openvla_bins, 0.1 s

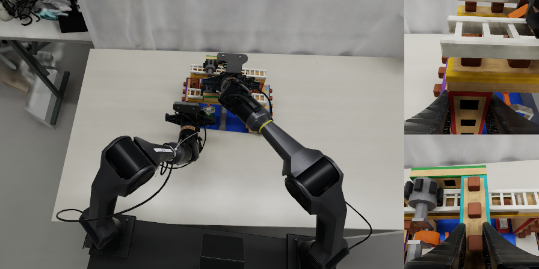R 85 -176 870, 4 -38 93, 100 7 -1, 15. L -33 -99 957, 6 -69 72, 100 8 -1, 31. Camera 950, 2 -39 -92

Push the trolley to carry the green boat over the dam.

128 127 129 128 128 128 37 128 127 128 128 128 128 0
